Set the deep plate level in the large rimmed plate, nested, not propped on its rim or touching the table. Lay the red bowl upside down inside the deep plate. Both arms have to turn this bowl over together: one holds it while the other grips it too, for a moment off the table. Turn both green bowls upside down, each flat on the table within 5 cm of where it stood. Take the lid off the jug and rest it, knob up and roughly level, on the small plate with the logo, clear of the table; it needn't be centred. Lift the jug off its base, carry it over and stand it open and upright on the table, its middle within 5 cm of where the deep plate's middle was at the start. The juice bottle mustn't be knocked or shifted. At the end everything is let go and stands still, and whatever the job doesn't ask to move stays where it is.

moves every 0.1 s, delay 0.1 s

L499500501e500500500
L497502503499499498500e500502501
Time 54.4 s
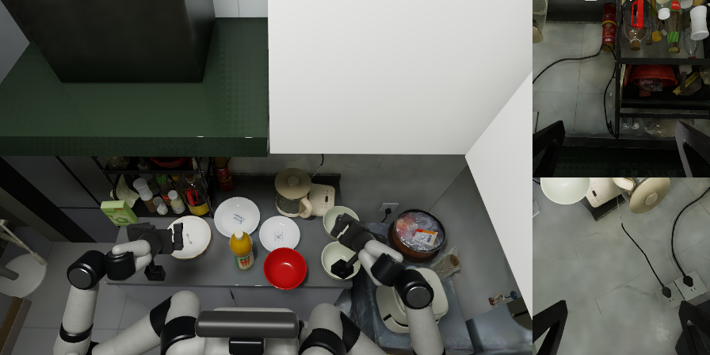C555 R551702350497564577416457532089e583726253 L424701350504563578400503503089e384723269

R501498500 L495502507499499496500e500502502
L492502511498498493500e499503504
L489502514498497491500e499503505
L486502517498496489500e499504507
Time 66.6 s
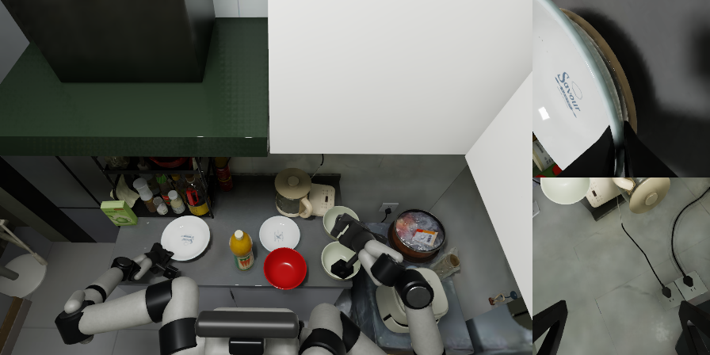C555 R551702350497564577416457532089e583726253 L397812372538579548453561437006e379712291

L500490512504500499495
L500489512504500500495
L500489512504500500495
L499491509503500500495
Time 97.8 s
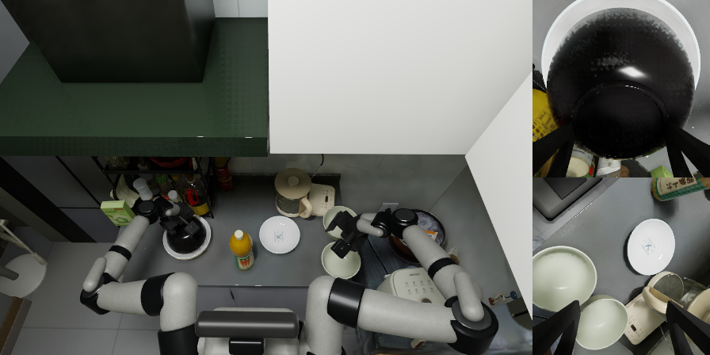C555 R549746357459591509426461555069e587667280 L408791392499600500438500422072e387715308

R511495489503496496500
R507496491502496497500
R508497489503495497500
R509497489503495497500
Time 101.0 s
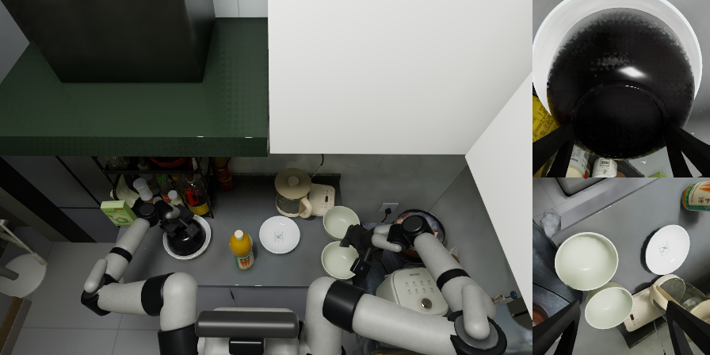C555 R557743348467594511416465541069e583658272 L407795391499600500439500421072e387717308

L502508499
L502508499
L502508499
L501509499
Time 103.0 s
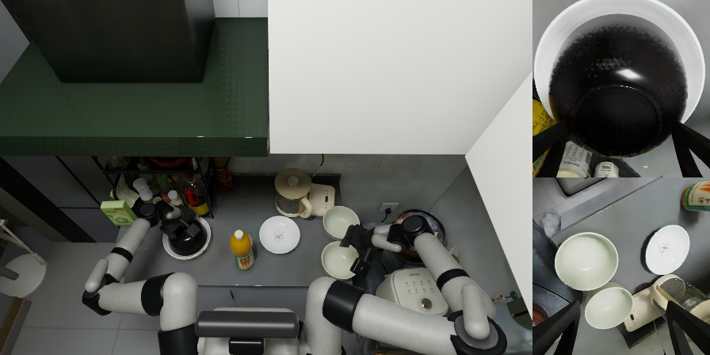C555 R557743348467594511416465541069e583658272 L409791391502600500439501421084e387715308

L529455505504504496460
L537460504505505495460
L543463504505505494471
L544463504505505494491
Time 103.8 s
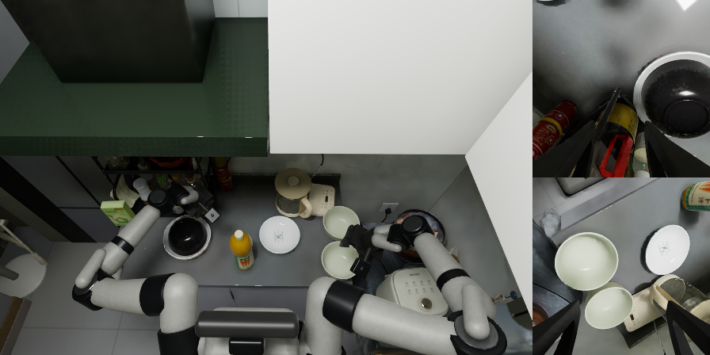C555 R557743348467594511416465541069e583658272 L444759395520597513431524432040e386707311

L544472502504505494500e507495511
L539476501504505495500
L535480500504504496500
L525488498503503497500
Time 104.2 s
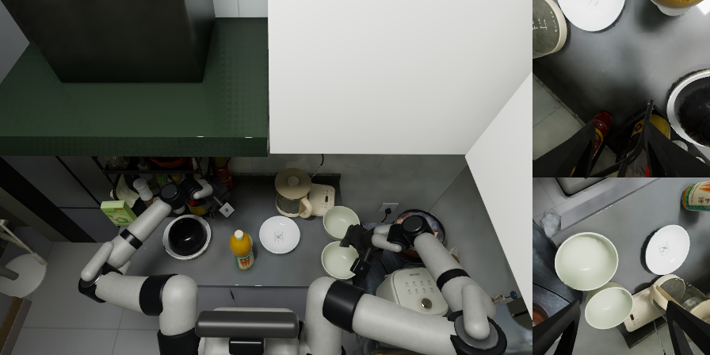C555 R557743348467594511416465541069e583658272 L458751396527595516429531437040e389707314

L525490497503504498500
L530490497504504498500
L539486495506506497500
L527489497504504498500
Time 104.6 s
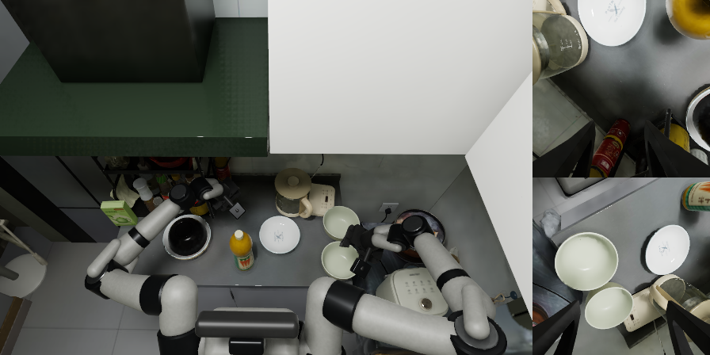C555 R557743348467594511416465541069e583658272 L469747394531593519426537443040e391709317

L525493497504504499500
L531496495505505499500e508501508
L540495490506507498500e510502510
L526493495505504499500
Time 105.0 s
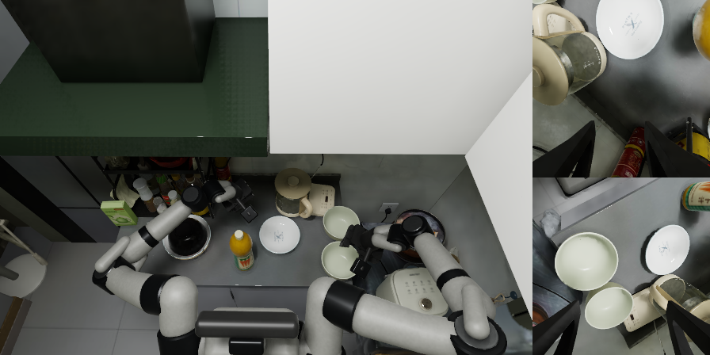C555 R557743348467594511416465541069e583658272 L481746392534591523423541450040e395711320

L524496495506504500500
L530502491507505501500
L540503485506507500500
L526499491504504499500
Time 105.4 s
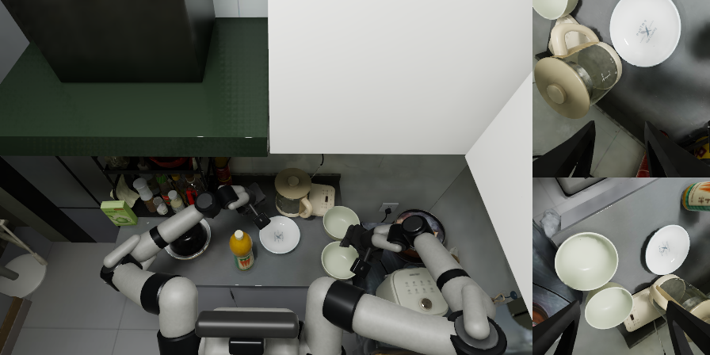C555 R557743348467594511416465541069e583658272 L492748388534590527420543458040e398713323

L523503491505504500500
L527508488507505502500
L535511482507507502500e514506508
L524503489505505500500e509501506
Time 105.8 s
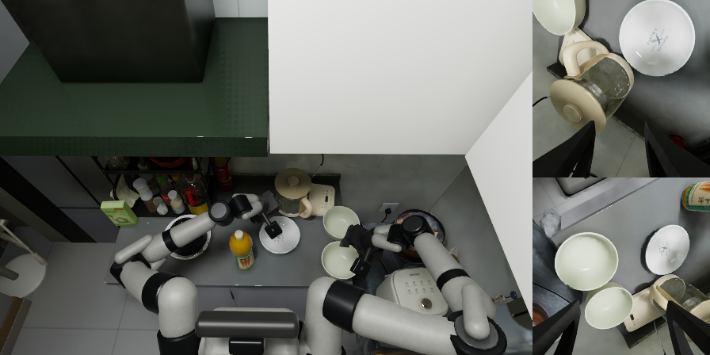C555 R557743348467594511416465541069e583658272 L500752384533589531416543466040e402716325

L520505491505504501500
L523510490507504502500
L530517481507506503500
L519510489504503501500
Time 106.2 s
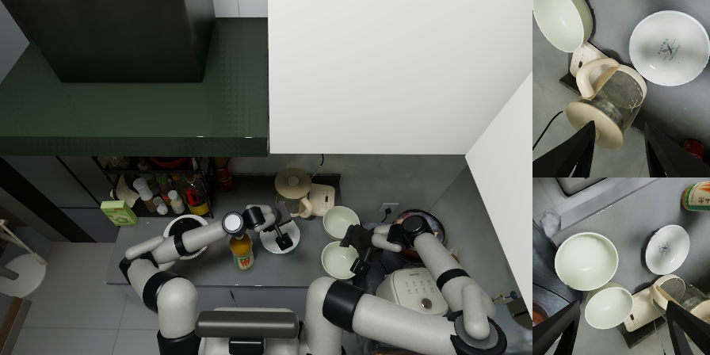C555 R557743348467594511416465541069e583658272 L509756379533587537413543476040e407719327

L518509490504503501500
L520516489506503503500
L526523481506506504500
L517512489504503502500
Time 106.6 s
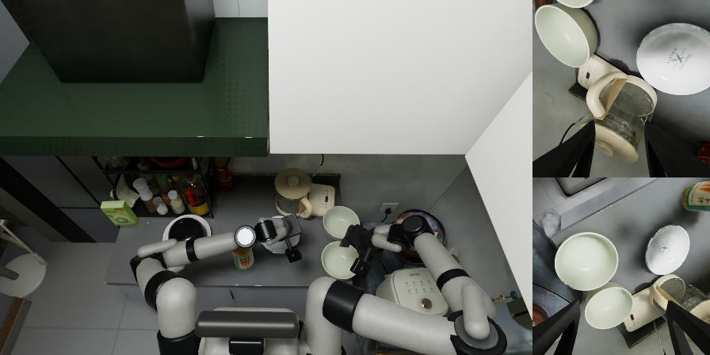C555 R557743348467594511416465541069e583658272 L517763373532585541410541485040e412722329

L515511491504502502500
L520516488506503503500e517506506
L526523481506506504500
L517512490505503503500
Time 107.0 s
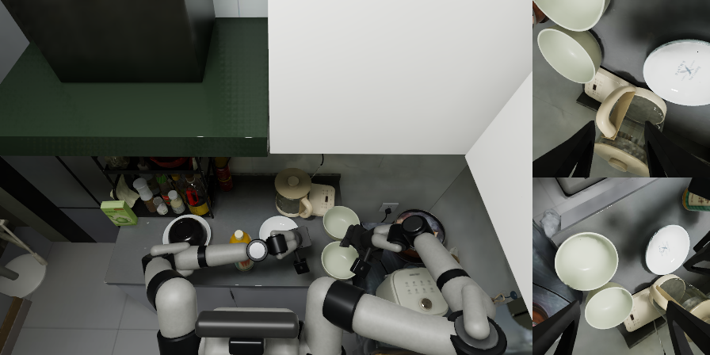C555 R557743348467594511416465541069e583658272 L525771367530584545407537492040e419726330

L517508492505502502500
L521515488506504503500
L522522481505505504500
L515513488504503502500
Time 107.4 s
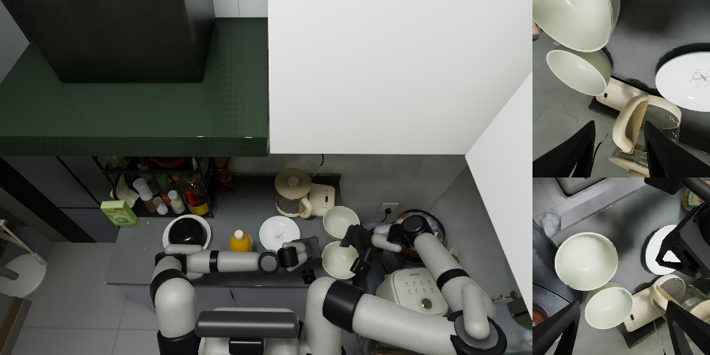C555 R557743348467594511416465541069e583658272 L533777362530581551406534501040e426729332

L513508493504502502500
L512509493504502502500
L512510491503502502500
L510508493502501502500
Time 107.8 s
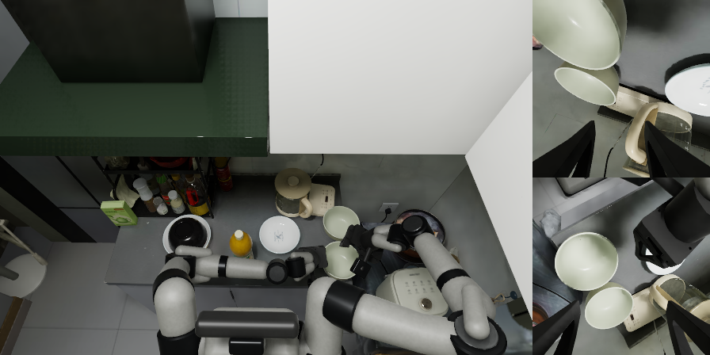C555 R557743348467594511416465541069e583658272 L537780360530579553405532505040e431731332

L507506495502501502500
L506505495
L504505496501500501500
L503505497502500501500
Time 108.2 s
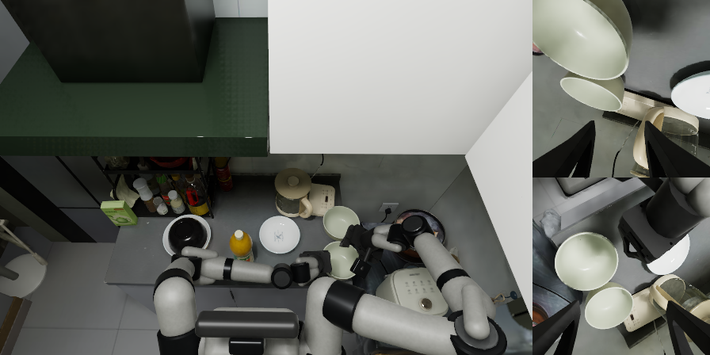C555 R557743348467594511416465541069e583658272 L540782358529579555405530507040e434733332

L504504497
L504504496501501501500
L503503497
L502503498
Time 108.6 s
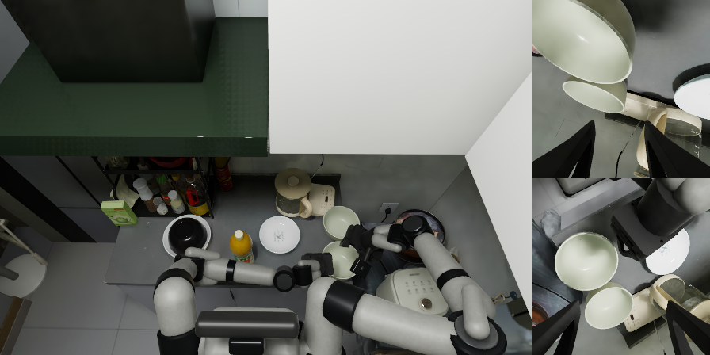C555 R557743348467594511416465541069e583658272 L542784357529578556405529509040e436734331

hold
hold
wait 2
L502514505
L504528511
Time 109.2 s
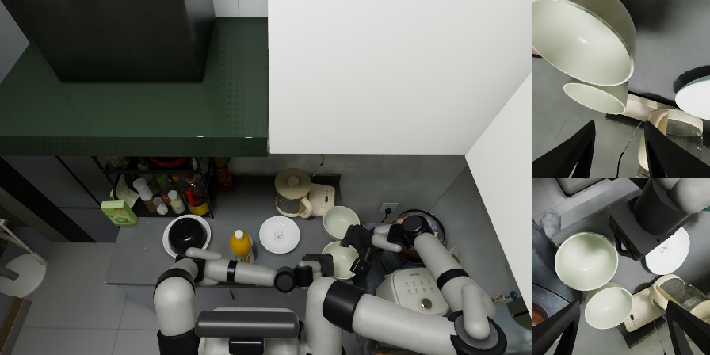C555 R557743348467594511416465541069e583658272 L542786358528578556404528509040e437735331

L505532512
L507529511501500500500
L509525510
L507523509
